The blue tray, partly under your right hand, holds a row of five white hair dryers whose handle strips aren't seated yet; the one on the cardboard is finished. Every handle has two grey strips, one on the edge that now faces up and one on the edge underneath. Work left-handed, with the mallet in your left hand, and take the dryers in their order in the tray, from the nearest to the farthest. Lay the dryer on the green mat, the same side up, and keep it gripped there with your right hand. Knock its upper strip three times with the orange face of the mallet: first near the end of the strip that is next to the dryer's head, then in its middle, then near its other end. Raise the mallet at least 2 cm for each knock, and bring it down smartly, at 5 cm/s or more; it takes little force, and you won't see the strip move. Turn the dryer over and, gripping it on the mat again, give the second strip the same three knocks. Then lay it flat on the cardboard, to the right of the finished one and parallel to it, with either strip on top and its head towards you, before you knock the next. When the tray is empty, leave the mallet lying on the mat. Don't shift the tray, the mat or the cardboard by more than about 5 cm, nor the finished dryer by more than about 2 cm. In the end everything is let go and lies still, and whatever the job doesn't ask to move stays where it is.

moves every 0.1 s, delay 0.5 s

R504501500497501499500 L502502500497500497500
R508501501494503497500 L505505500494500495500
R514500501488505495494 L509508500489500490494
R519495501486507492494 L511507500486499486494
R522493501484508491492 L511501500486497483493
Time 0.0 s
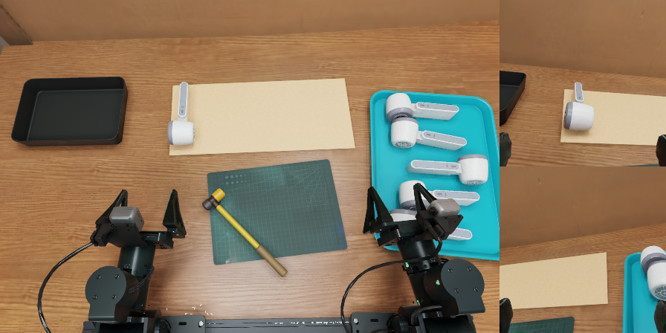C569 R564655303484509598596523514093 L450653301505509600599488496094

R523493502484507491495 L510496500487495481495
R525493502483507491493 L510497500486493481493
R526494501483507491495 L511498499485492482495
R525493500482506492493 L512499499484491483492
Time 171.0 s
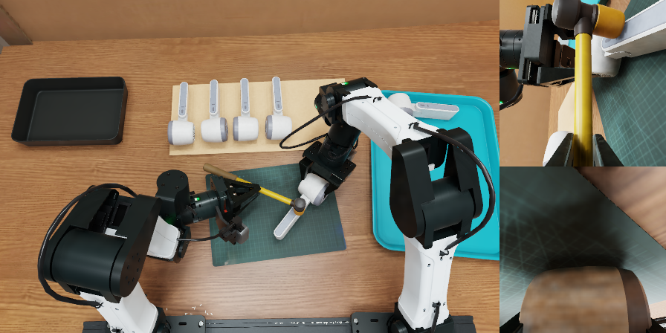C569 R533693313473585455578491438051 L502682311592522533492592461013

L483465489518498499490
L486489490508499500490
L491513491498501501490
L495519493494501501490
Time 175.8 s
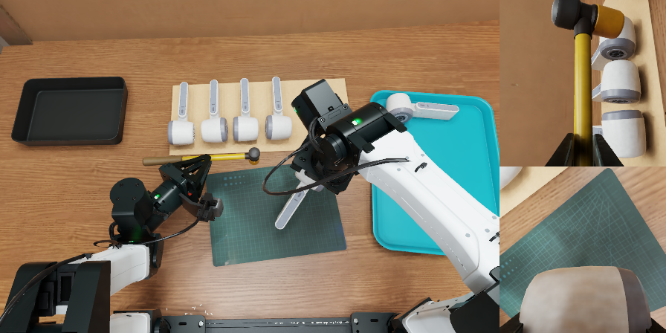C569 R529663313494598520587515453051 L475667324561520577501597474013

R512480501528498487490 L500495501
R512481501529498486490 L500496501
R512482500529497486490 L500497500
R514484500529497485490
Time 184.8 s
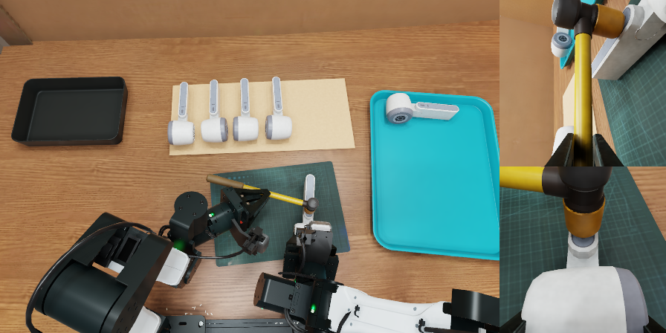C569 R528691288508563578599500490051 L506678307582527550490594466013

L501533502492503504490
L503501506502503500490
L502482507508502499490
L503473518511501499490
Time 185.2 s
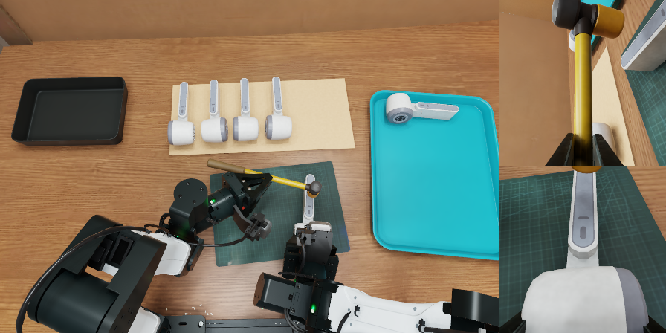C569 R528691288508563578599500490051 L507675314582524552492595470013

L505464530513501498490
L506460537514501496490
L504478530509501498490
L503503518502502500490
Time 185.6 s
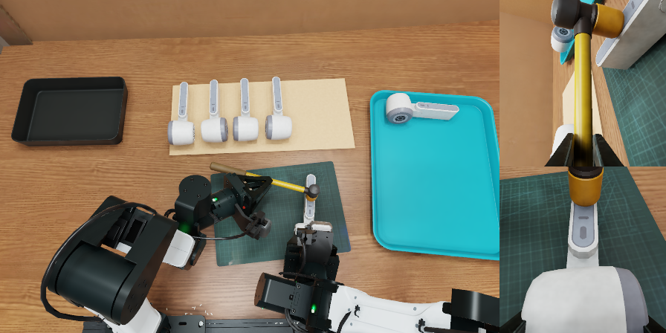C569 R528691288508562578599500490051 L508680314583528549490593464013

L501524507495503502490
L500533503493503503490
L501502506501503500490
L502481508508502499490
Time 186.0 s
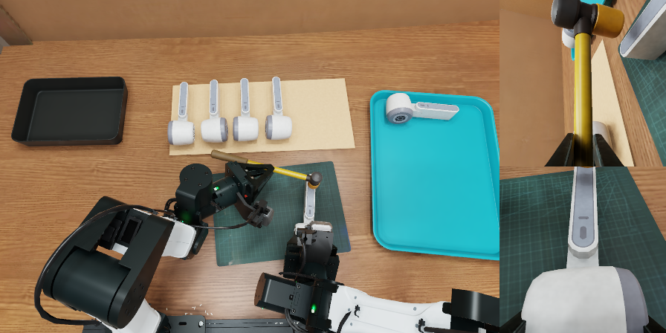C569 R528691288508562578599500490051 L509674322582523552492595470013

L500466508512500499490
L498452508516499497490
L497447509517499496490
L484454507513495497490
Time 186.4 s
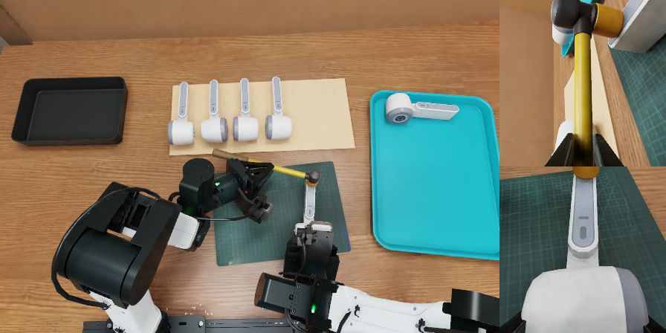C569 R528691288508562578599500490051 L509681323583528549491593464013

L471462506509492499490
L468469505506490500490
R498497500500500502490 L465472505506489500490
R496493501501500504490 L462475504504488500490
